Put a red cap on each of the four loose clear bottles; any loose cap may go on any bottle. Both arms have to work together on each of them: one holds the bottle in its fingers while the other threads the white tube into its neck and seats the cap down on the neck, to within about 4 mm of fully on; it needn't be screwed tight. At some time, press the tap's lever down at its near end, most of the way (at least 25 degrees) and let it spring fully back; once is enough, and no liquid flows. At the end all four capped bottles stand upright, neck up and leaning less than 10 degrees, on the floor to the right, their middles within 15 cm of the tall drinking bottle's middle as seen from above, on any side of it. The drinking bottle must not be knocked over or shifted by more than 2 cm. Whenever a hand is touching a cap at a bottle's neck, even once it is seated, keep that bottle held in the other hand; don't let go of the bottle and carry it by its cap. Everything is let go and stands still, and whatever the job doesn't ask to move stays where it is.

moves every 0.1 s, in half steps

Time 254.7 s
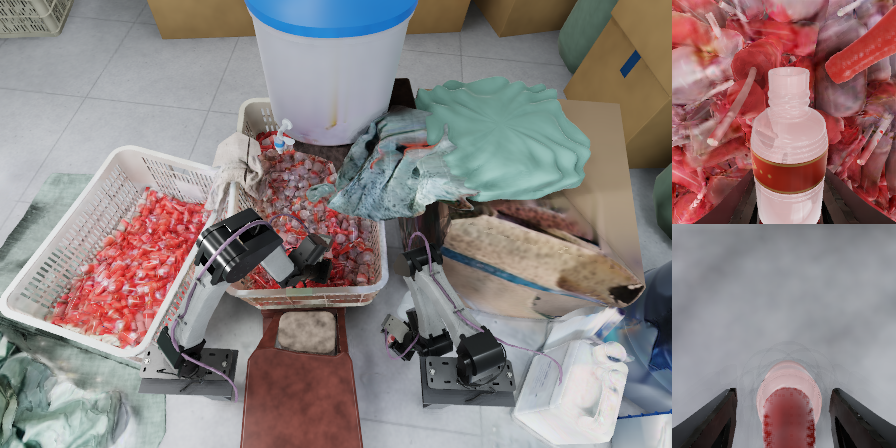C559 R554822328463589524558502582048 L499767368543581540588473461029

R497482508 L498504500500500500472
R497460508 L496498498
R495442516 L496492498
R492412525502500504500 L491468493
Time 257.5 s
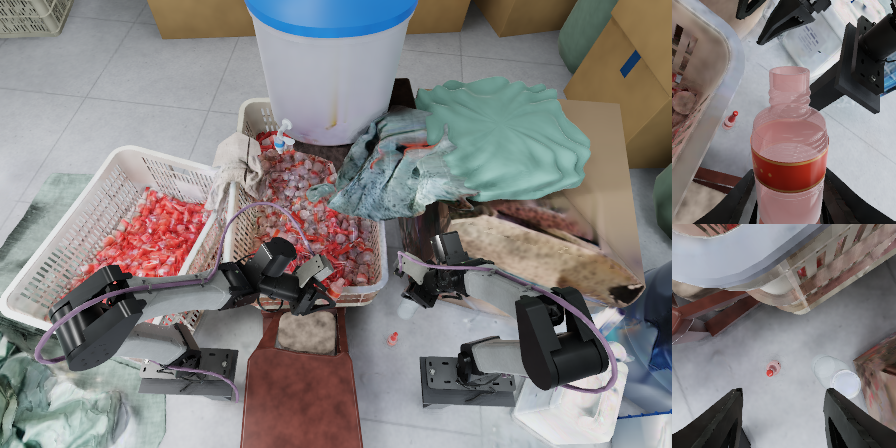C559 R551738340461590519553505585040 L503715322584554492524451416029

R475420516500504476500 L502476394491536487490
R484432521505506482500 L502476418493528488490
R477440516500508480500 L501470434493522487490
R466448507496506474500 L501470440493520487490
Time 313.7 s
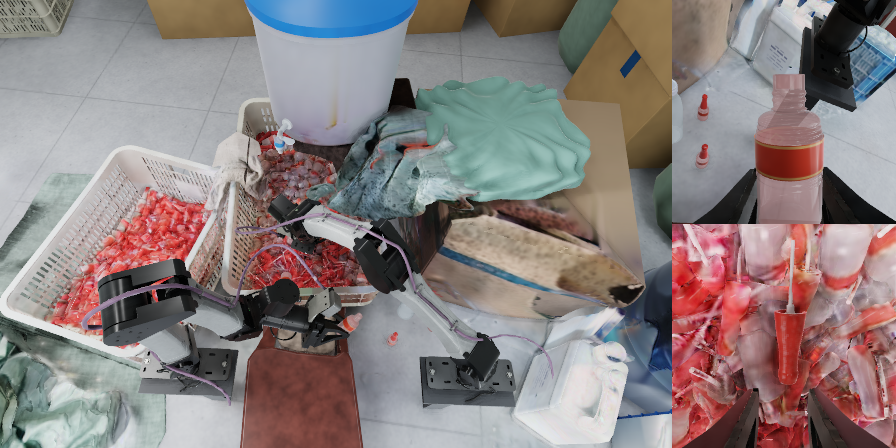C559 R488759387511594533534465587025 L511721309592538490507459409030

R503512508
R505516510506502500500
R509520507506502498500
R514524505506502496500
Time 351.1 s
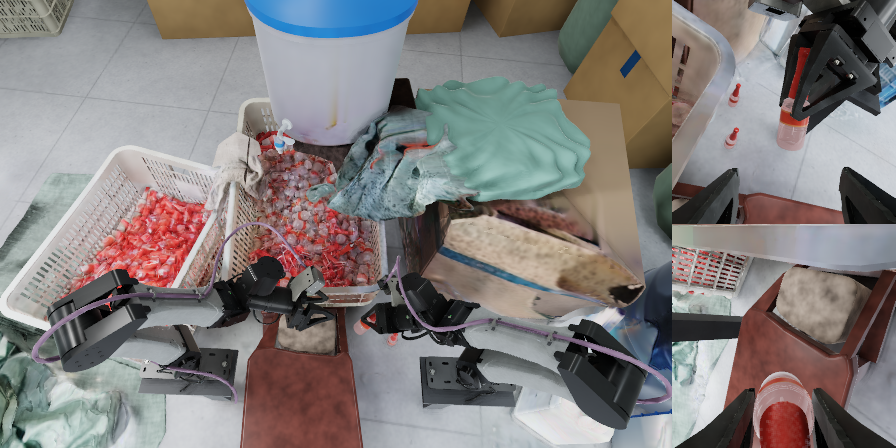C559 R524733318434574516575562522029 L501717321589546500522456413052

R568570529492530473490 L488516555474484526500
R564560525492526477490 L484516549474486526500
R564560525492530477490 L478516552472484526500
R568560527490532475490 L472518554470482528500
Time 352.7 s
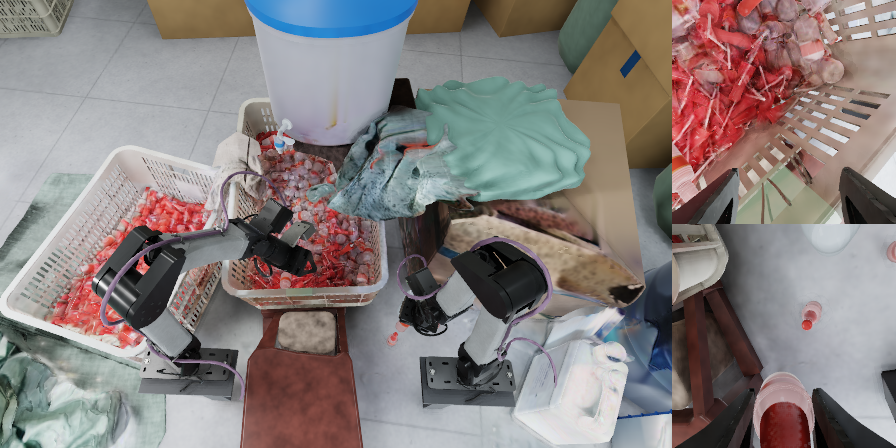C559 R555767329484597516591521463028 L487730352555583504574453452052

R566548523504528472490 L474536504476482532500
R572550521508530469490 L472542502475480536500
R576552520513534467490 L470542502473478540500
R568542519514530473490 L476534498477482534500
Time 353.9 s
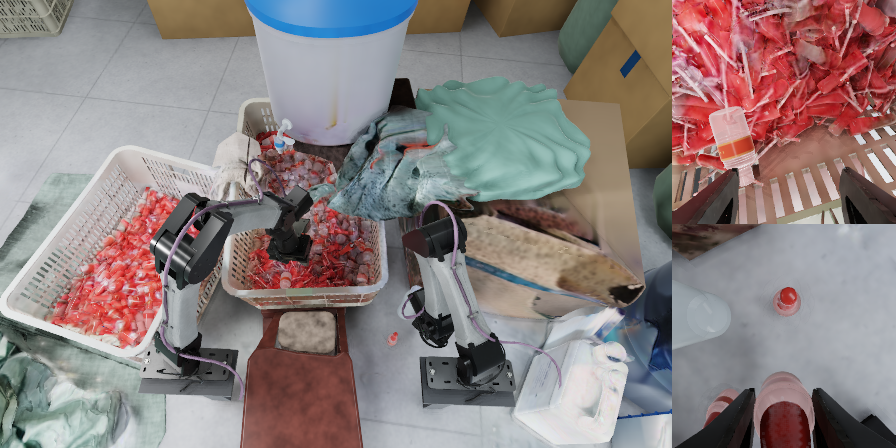C559 R578792331524594526573500432028 L479744361519598489596480483052

R553552506522526478490 L453514490468476533500
R546560500517522483490 L451520488468476533500
R537556505517518485490 L453520484468478531500
R529556506513514489490 L456520481470480528500
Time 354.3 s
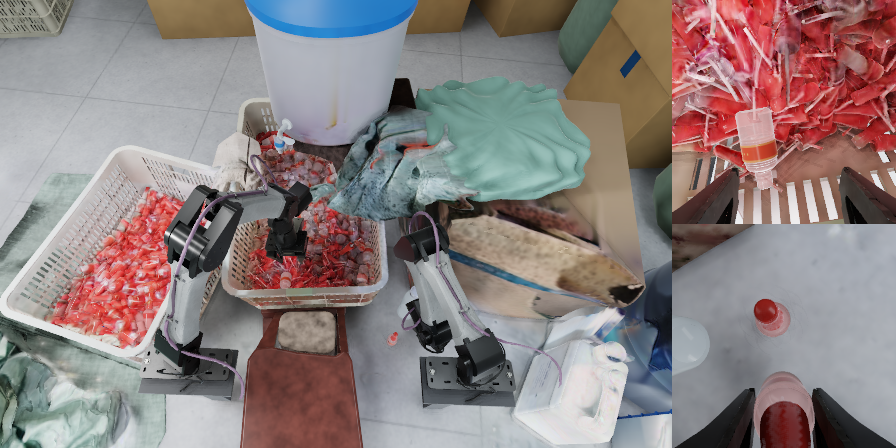C559 R582804332530591530568501427028 L475748363510598480599489494052

R528548498509510489490 L460516479472482526500
R526528494505508490490 L466506477478486522500
R527522492503508488490 L474512474481490517500
R525518490501508488490 L478516472483492515500
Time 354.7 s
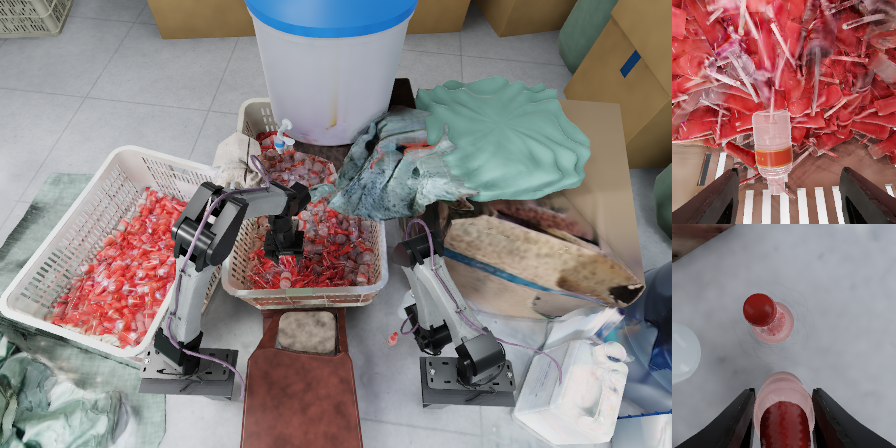C559 R582811333531590532567504426028 L472751363505597475600494500052

R527520488501508488490 L480522473485494513500
R527518482499506488490 L482522475487494511500
R529514480499506488490 L484518477489494511500
R527512482499506488490 L482518477489494511500
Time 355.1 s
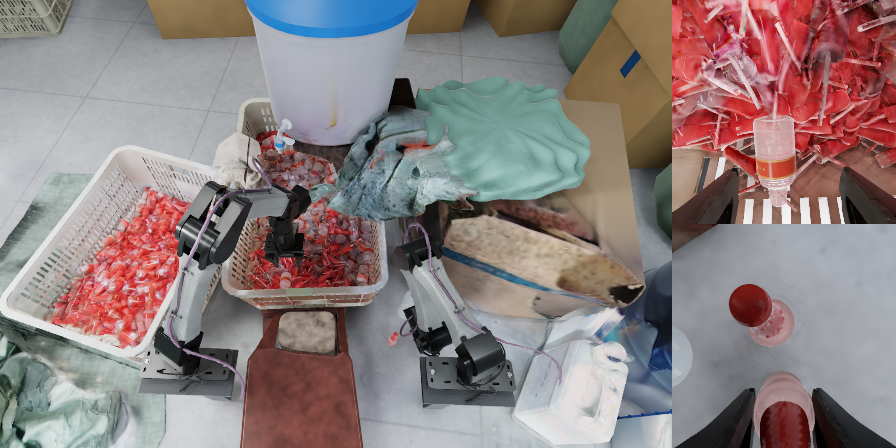C559 R583814332531589532566504425028 L472754363505597474600495500052

R525512484499506488490 L482522475487494511500
R525512486499506488490 L480524471487494511500
R527508484499506488490 L480518471487494511500
R527502482497506488490 L480510473489496511500
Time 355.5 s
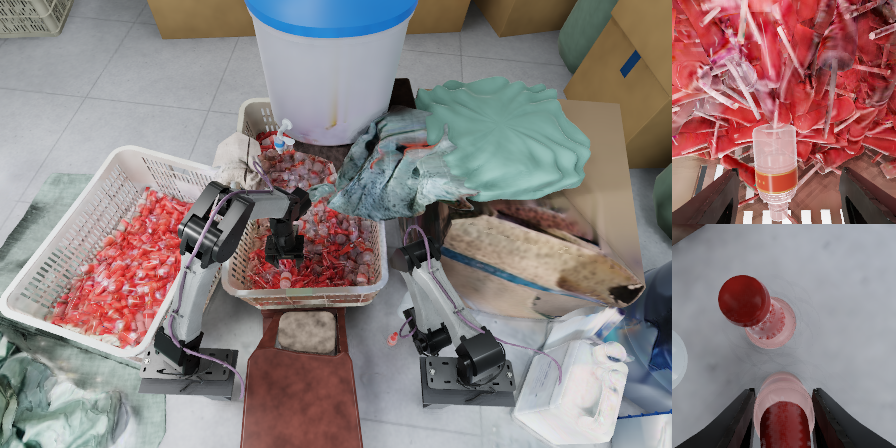C559 R583817333531589533566504425028 L472756363504596474600496501052

R527498482497506488490 L482506473489496511500
R525496484497506488490 L482506473489496511500
R525496484497506488490 L480504471487496511500
R525496484497506488490 L480504471487496511500
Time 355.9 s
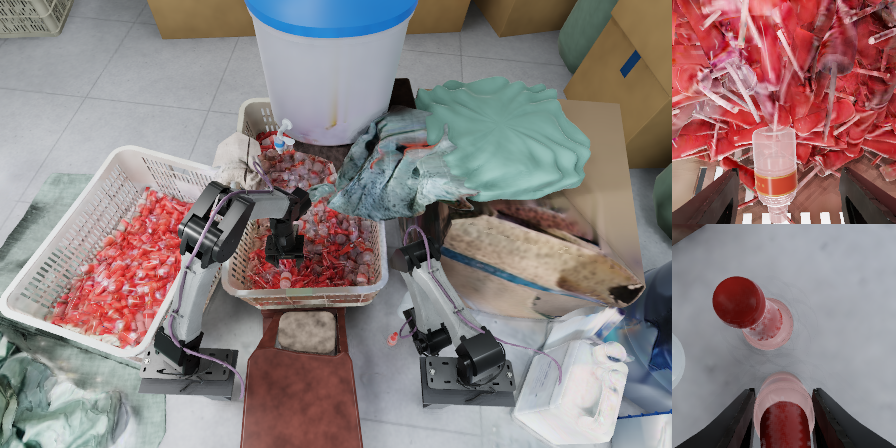C559 R583817333532589533566504425028 L472757363504596474600496502052

R523496484497504490490 L482504471487496509500
R519498485497502492490 L484502477489498509500
R513498487496502494490 L489500485492498505500
R507498491 L495498492
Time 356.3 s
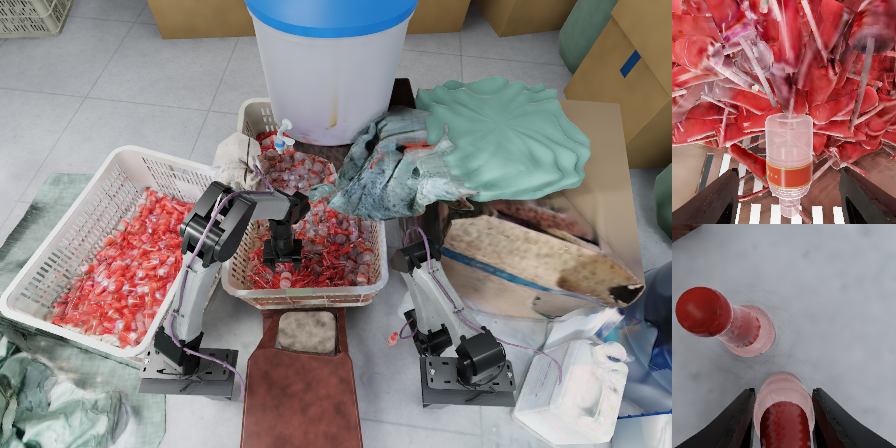C559 R586817331536588531565501424028 L470757360500595469600500503052

R502498496
hold
hold
hold
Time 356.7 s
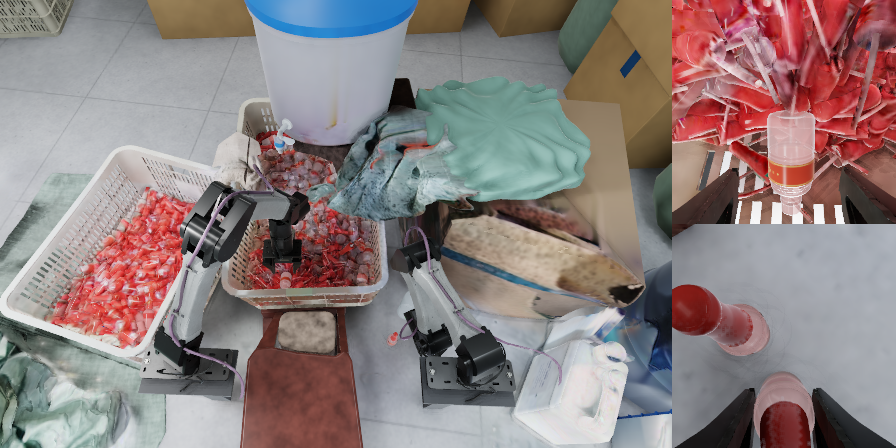C559 R586817330537588531565500424028 L469757359500595468600501503052

hold
R498498504
R496498504
R496498504
R496498506
R496498506 L502498504
R496500504
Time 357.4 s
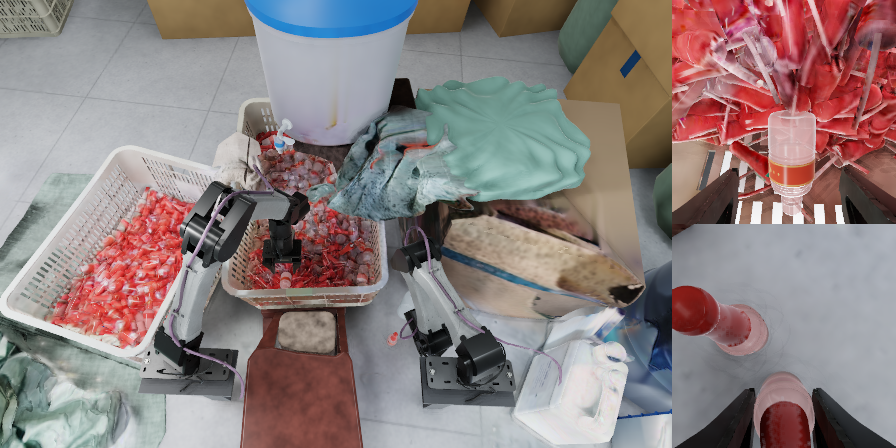C559 R586816330537588530564499424028 L469757359500595468600501503052

L502498504
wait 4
L502504504500498496500
L502510506497496492500
L503512508497496492500
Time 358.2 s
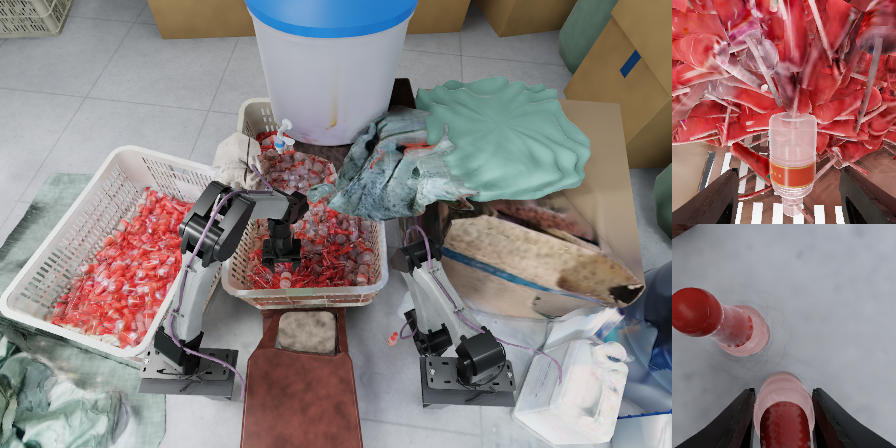C559 R586816330537588531564500424028 L469757360502595468600500505052

L504518506495496488500
L506524502493496488500
L506526500491498489500
L506528498493500490500
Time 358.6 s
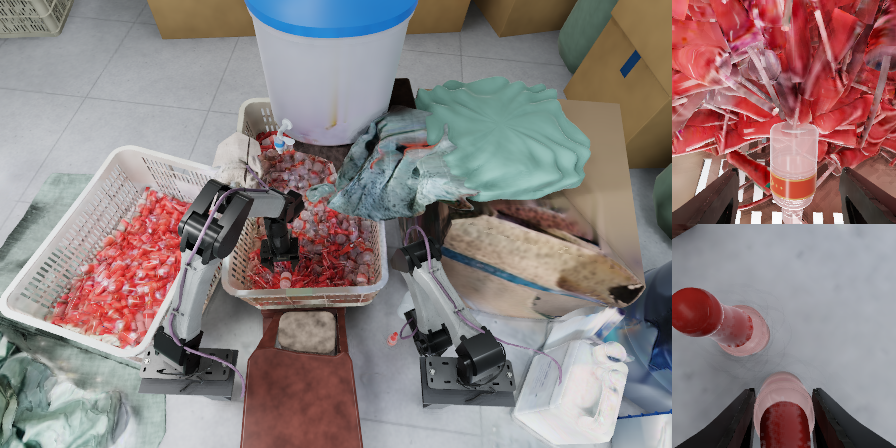C559 R586816330537588531564500424028 L468759361506594466600497508052

L508526497493500490500
L510522499495500490500
L510522495495502492500
L510524493498502494500
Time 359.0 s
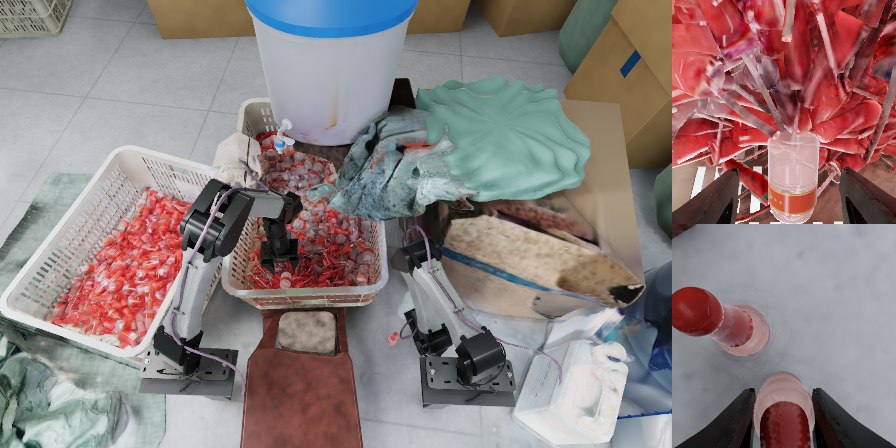C559 R586816330537588530564500424028 L469761361509593465599494509052

L510522493
R500506502 L507526489
R500510502 L505528484
R500512502502500502490 L505528482
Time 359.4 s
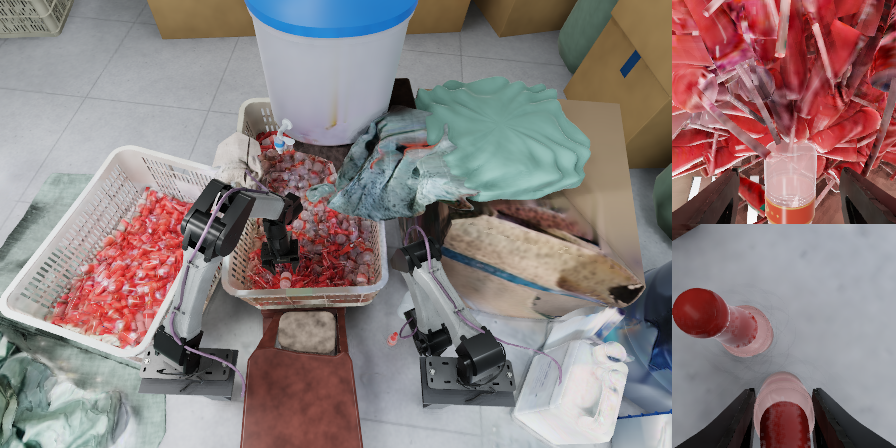C559 R586817331536588531564501424028 L469763361509593466599493509052

R502516500 L505528482
R504518496 L505528482496502500500
R504516498 L505526482
R502518498 L505522482494502500500
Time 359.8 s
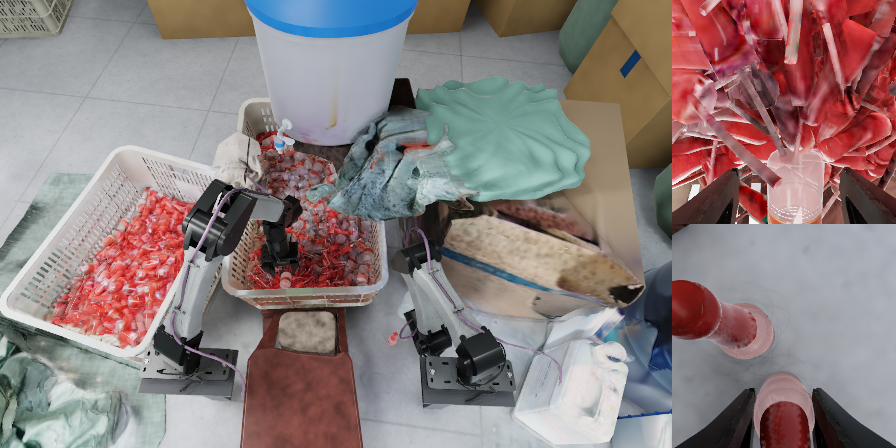C559 R586819331536588532564502423028 L469765360509593466599493509052

R502518498 L505518484
R502516496 L505516486
R504516496 L507514487
R504520494 L507512487
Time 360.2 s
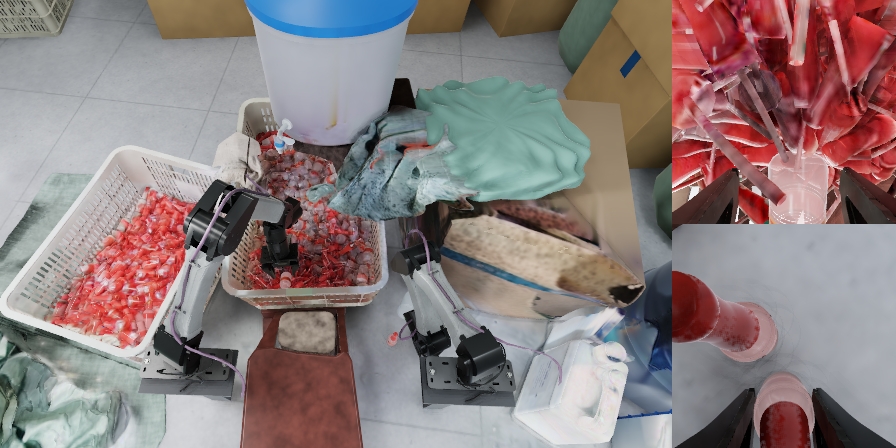C559 R585821332535588532564503423028 L469766359509593464599494509052

R503518492 L505510490
R500500500500500500490 L500500500500500500500
R500500500 L500500500
hold
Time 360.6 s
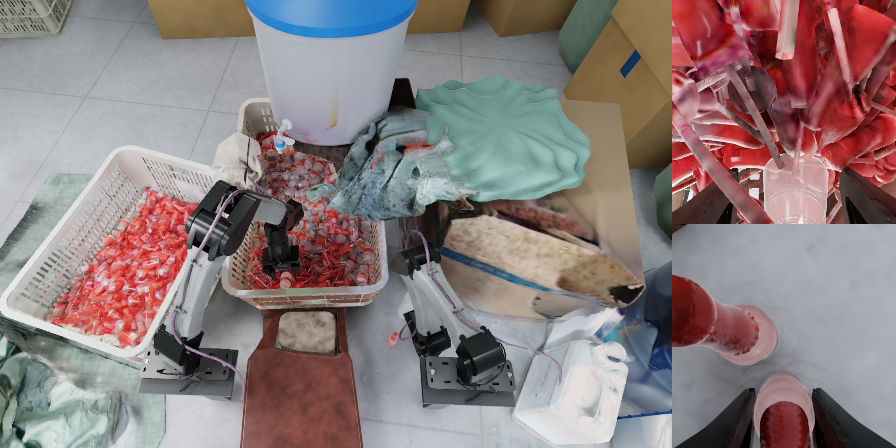C559 R586821332536587533564503423028 L469767358509593464599494508052

hold
hold
hold
R500500498500500500520 L500500498498500500460
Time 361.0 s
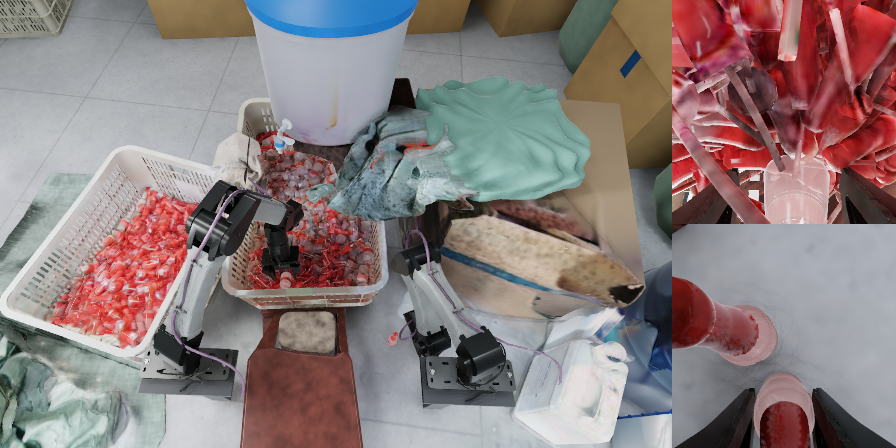C559 R586821332536587533564503423029 L469767358509593464599494508043

R500500498500500500520 L502502498500500500460
R500500498500500500518 L504502500500500500466
L502502500500500500472
R502490500 L502502500500500500472
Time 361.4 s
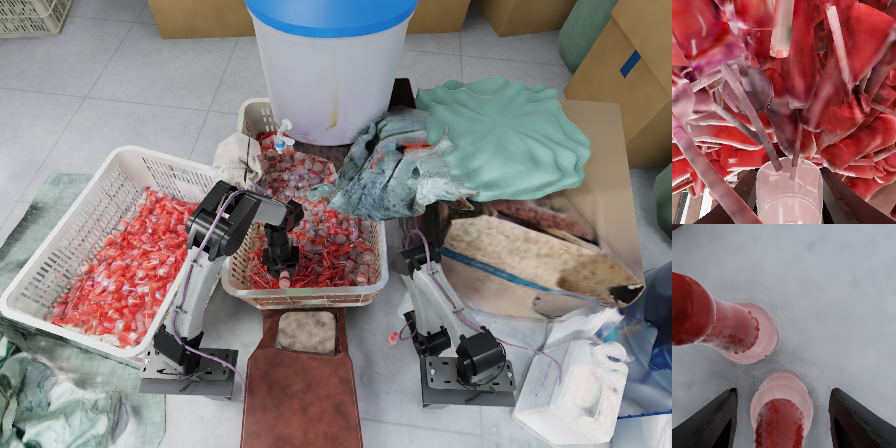C559 R585821332535588533564503423047 L469767358509593464599494508029

R500482500 L500502500500500500472
R500462502 L500496500
R497442510 L500488502
R497412518502498500500 L498466506
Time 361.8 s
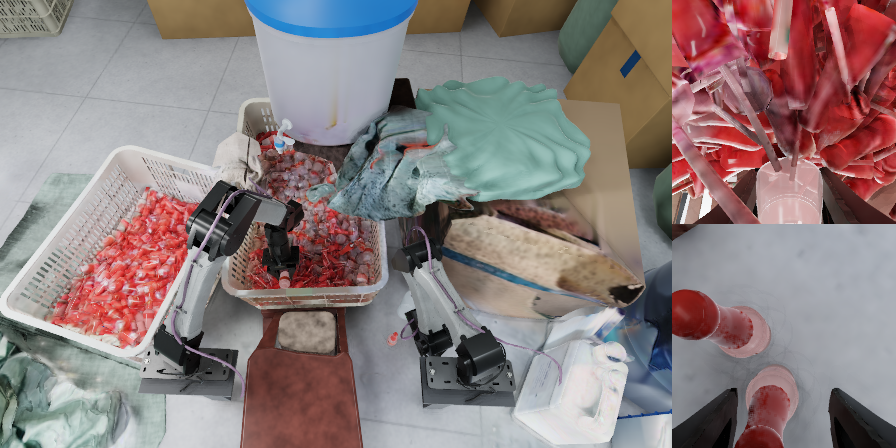C559 R586815331536588531564502423047 L469767358509593464599494508029

R495390518 L497442510498498500490
R500374520496490494500 L494404506492488501490
R504368520491482489500 L494368504490478499490
R512380519481472483500 L496362496484464499490
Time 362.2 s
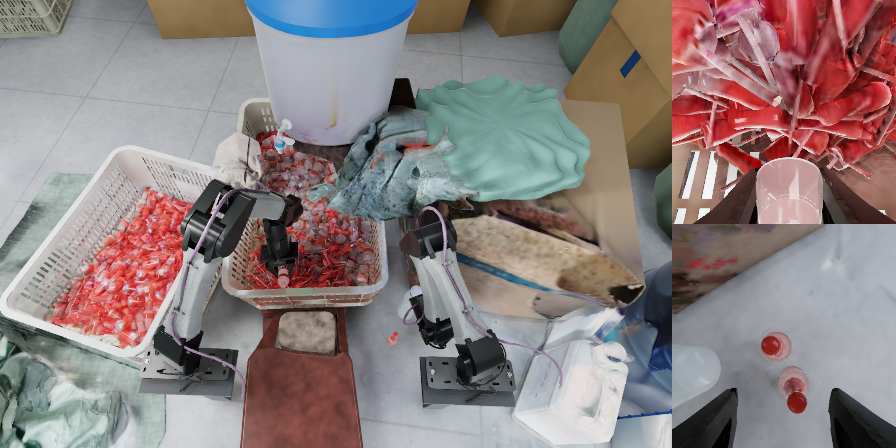C559 R585794336535587534567502425047 L469758357510591460599495513029

R519392509472464478500 L491372485478456500490
R524414496464456475500 L490394469472452502490
R523426484458452471500 L491406459468450502490
R518436479454450471500 L493410458468450502490
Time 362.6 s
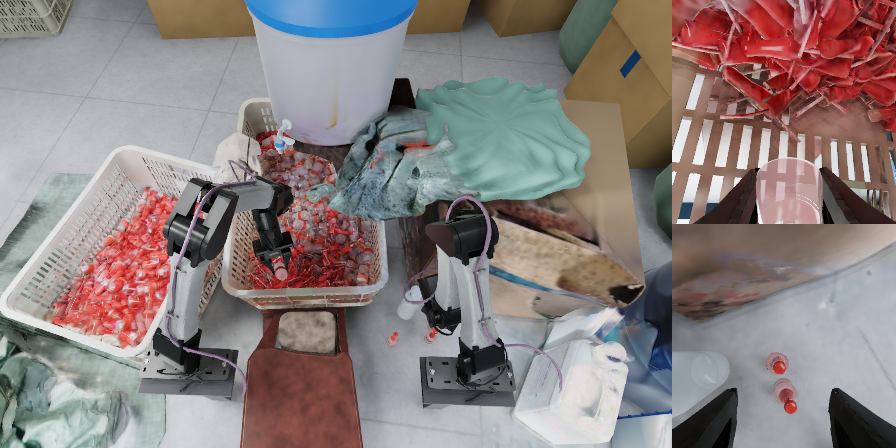C559 R587778341537587534578490438047 L468745355518587453594499535029

R513438481454448473500 L493410456466450503490
R505438484454448475500 L492414454466450503490
R497438484454448475500 L494416452464450505490
R487436485454446475500 L496416452464450505490
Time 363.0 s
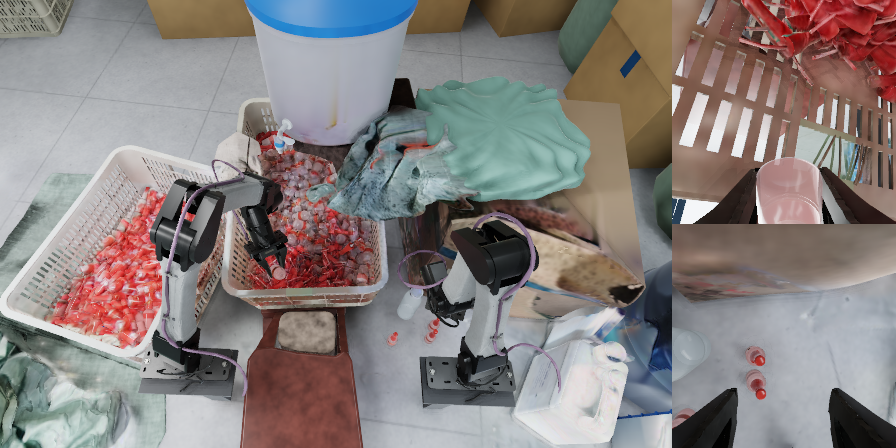C559 R587766342539587529588474460047 L467735349528580447583507555029

R477432492458446477500 L498416454464450505490
R469428492460446479500 L498420454464452507490
R467426488462450479500 L498424454462452507490
R479444486469462482500 L499438464470464504490
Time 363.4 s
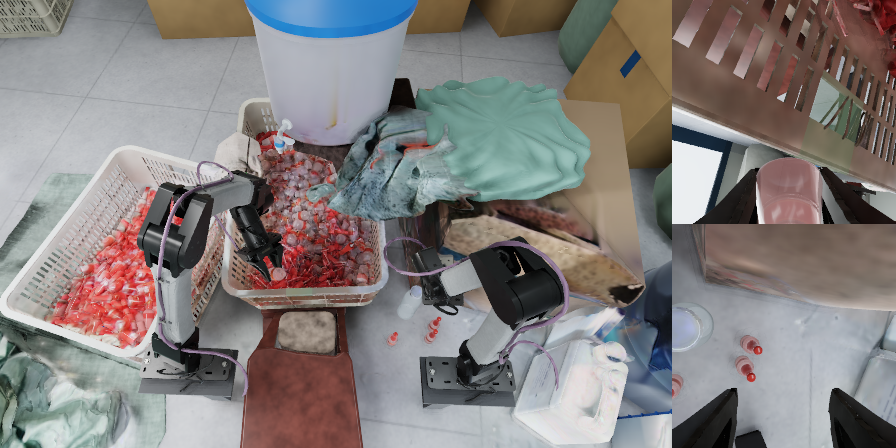C559 R581755345538588528593464487047 L467727344538572442570519569029

R477442484473464482494 L499442462470464506490
R473438486474462480494 L499444460470464506490
R469438494479466484500 L499448464472468506490
R464430501483464483500 L499448460470468506490
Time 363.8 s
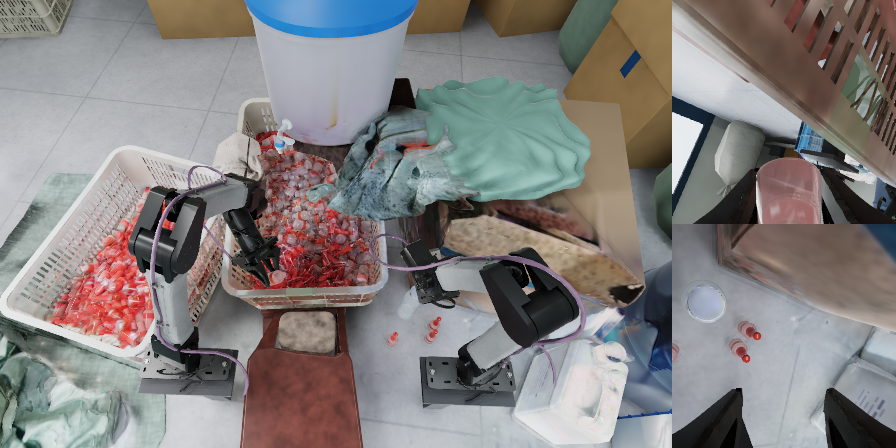C559 R575747344538589526591459508042 L467723339544567440558530576029

R466426497483464481500 L499452456469466508490
R469432494485466483500 L498456454470470506490
R468426498487466483494 L498458450471468508490
R466424499487464481494 L500462446469466508490
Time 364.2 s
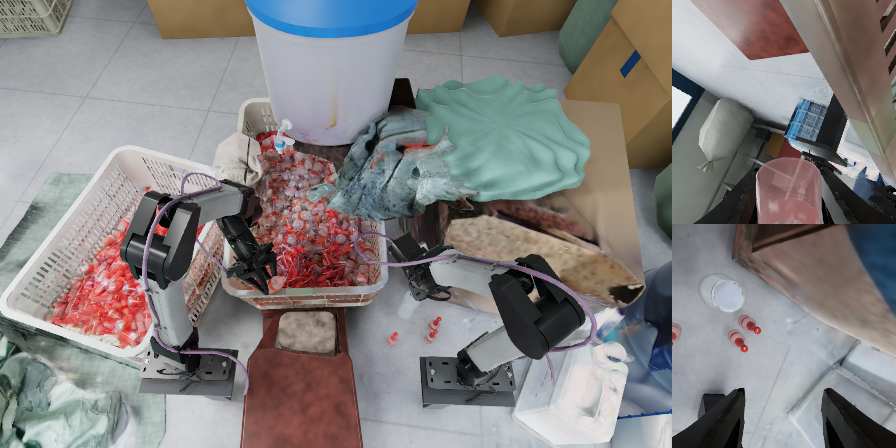C559 R568738344538589527586455526038 L467720332549561437547542578029

R468430498488466481500 L500466450471470508490
R462428503488464481500 L503464456470466506490
R460426501486462479500 L505460461470464504490
R466434503488468481500 L506464467474468502490
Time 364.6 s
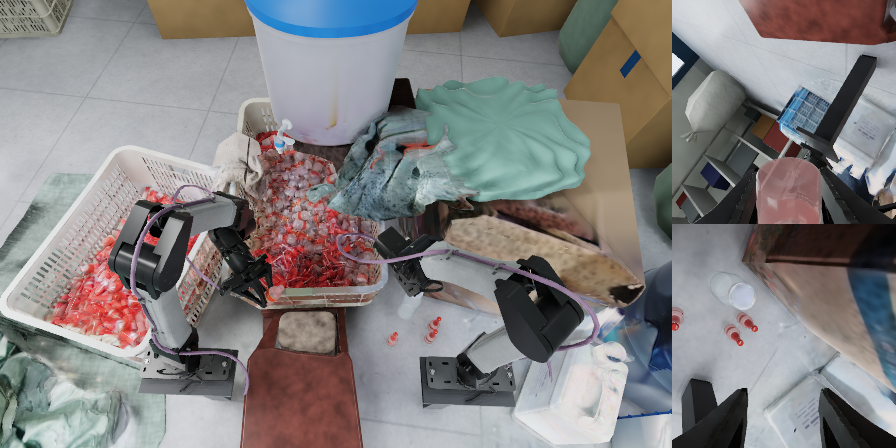C559 R560728346537588530577453543036 L466717324554554436534555576029

R462438507488464479493 L506458475474466500490
R460444505486462473493 L508452479472462498490
R468454504486468477500 L507456483476466498490
R457454511488464477500 L506454479474462498490
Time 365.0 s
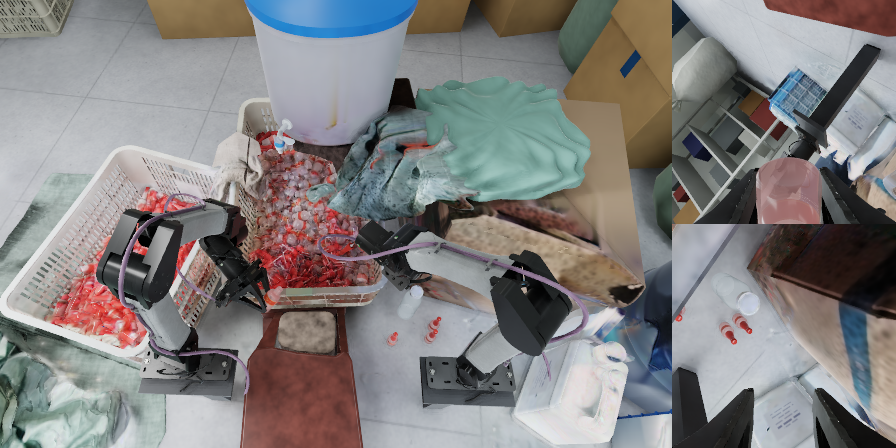C559 R552721347538587532565450557030 L467714320563548439523563574029

R455454515486462473500 L506452477472458498490
R461462513488466477500 L505458482476466498490
R453466518488464477495 L503466482480468498490
R451470520486462473495 L503474482480468498490
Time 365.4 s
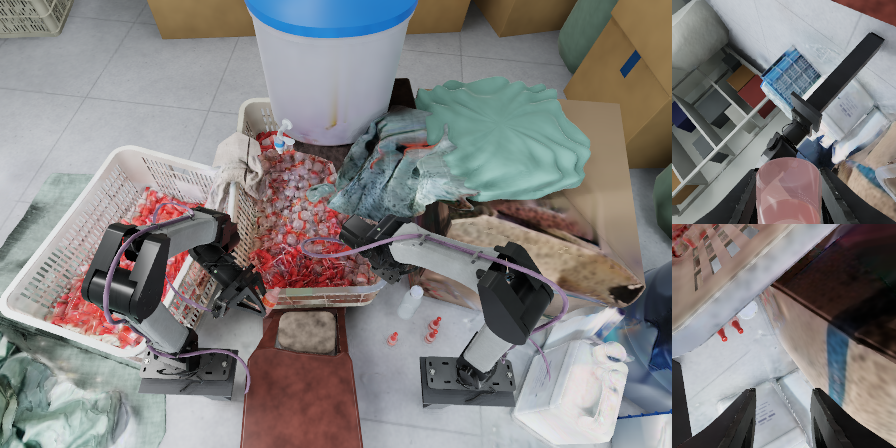C559 R544716350540586533551449570027 L467710316572543445512570570029

R457476519488468475500 L501478482482474499490
R450484524488466475500 L504480494490482499490
R450488524486462473500 L506482506494488496490
R456488521488468477500 L504484506496490496490
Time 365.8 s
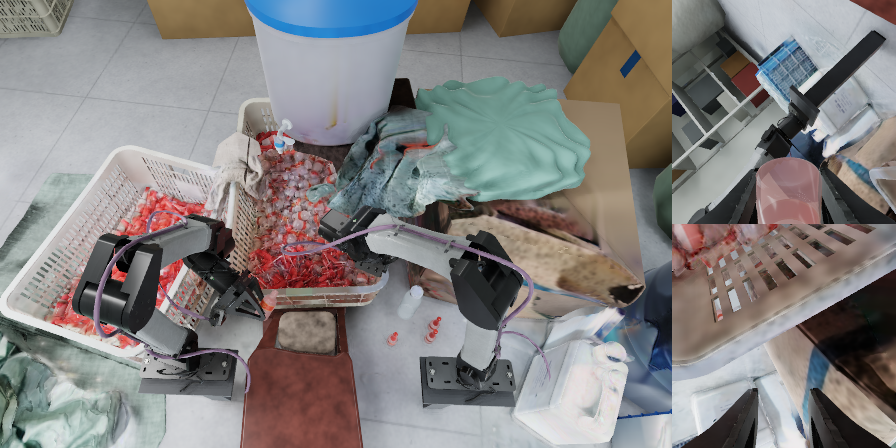C559 R535716355542584534535450579025 L467710315575541448507573568029

R450498526486464475500 L502486504496492496490
R448504526484462473500 L502486502496492496490
R454504526488468475500 L502488500498494496490
R450514524486466475500 L502490498
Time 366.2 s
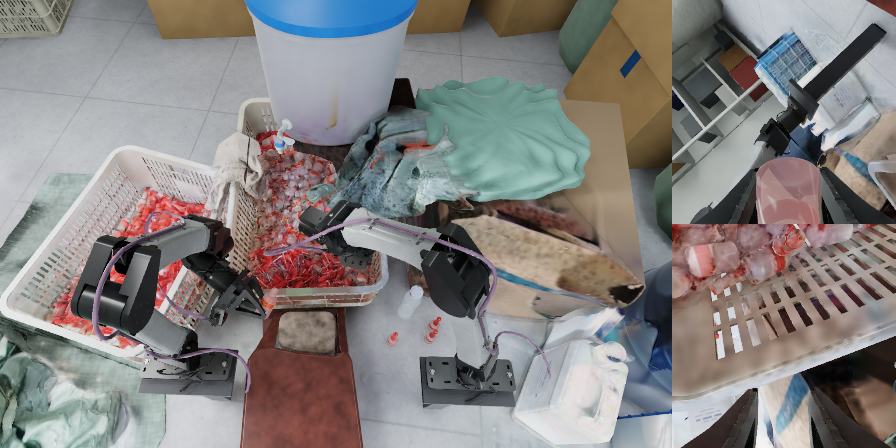C559 R526718360544583536518453587025 L467708315577540450506573568029

R450520524486464473500 L500492498
R454518524486466475500 L500496498
R454530524486466473500 L498498496
R456536523484464471500
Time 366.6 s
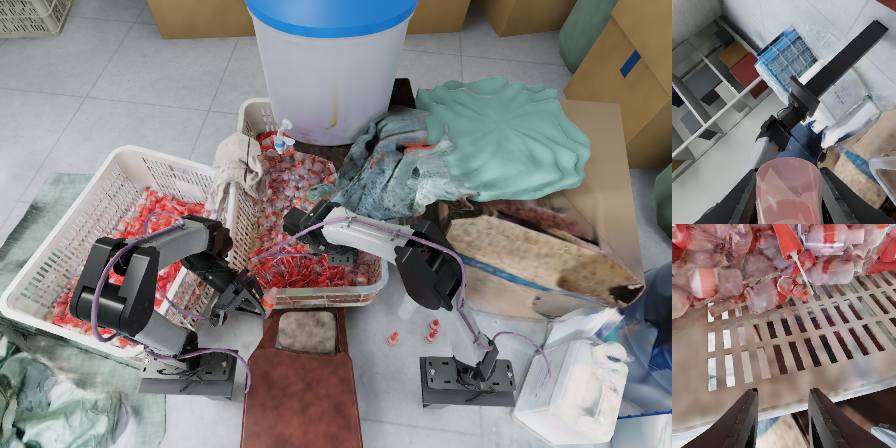C559 R517723364545581537501458591025 L467708315578539450506574567029

R458536523486466475500
R461546521484466473500
R465552521484466473500
R464552523484466473500
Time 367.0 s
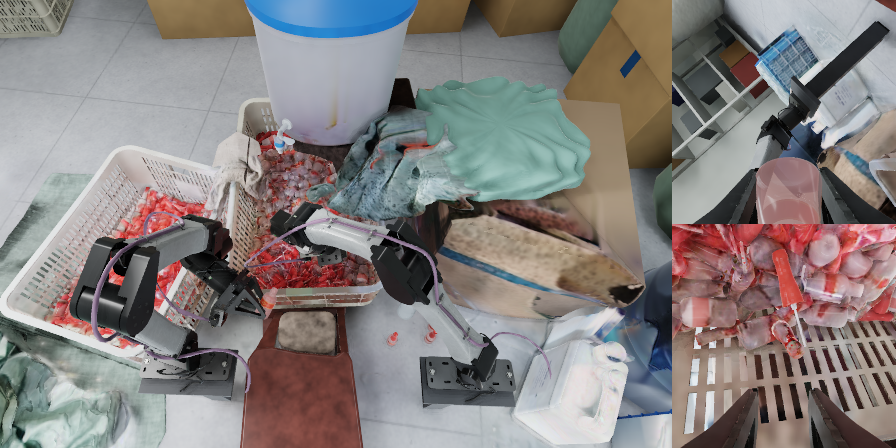C559 R510732369547580538485465593025 L467708315577539450506574567029

R471562520484466473500
R481562515484468475500
R487556513486472477500
R485548515490474481500
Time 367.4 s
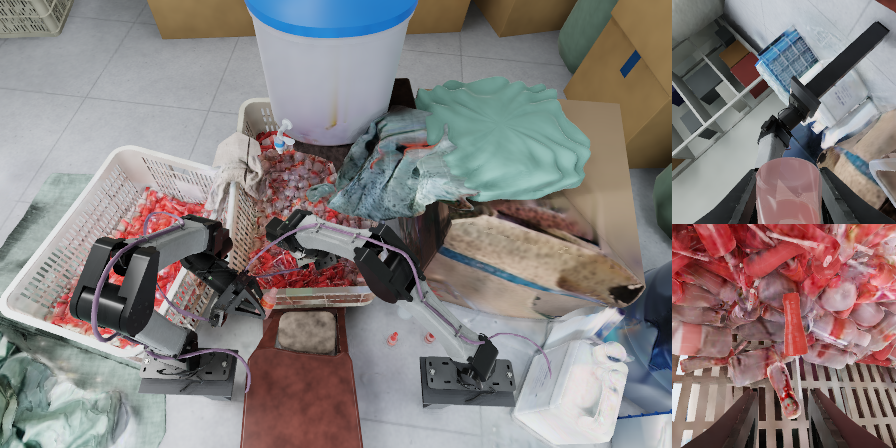C559 R507743372550578537470475592025 L467708315577539450506574567029

R485530515495480486500
R493522515497486490500
R501518514499490492500
R505520514500492494500
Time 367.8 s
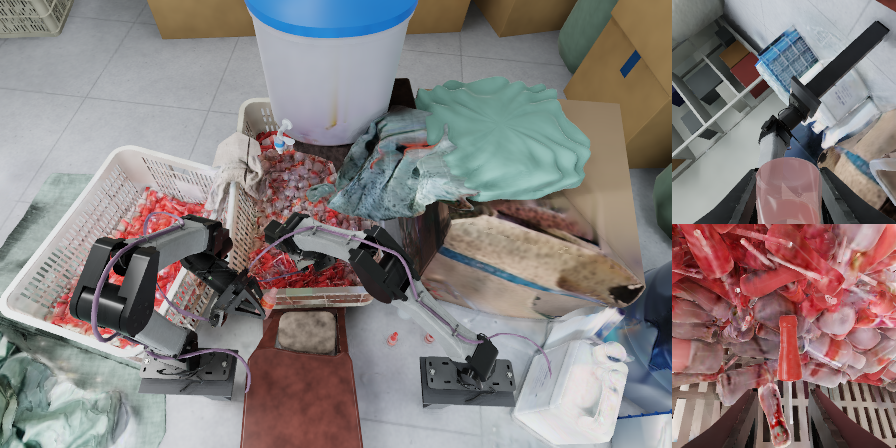C559 R506747373550578539464478591025 L467708315578539450506574567029

R507522512500492494500
R511524509499494492500
R515524509497494492500
R515524511497496492500
